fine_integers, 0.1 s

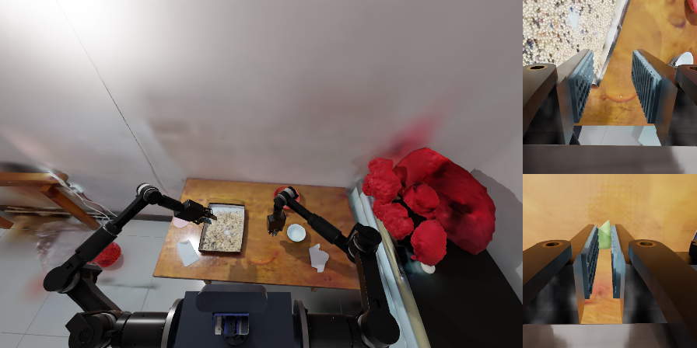R 490 -147 76, 0 1 -100, 28 -96 -1, 10. L 475 186 268, 17 -49 -86, 29 -80 52, 29. Camera -46 -56 1266, 64 -1 -77, 1 -100 2
48969,-14653,7649,-31048,-4377,-59,951,47482,18632,26835,25631,4504,1229,2948

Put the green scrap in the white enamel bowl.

51645,-23895,8439,-31086,-4228,-25,527,47319,18469,26680,25617,4484,1150,3040
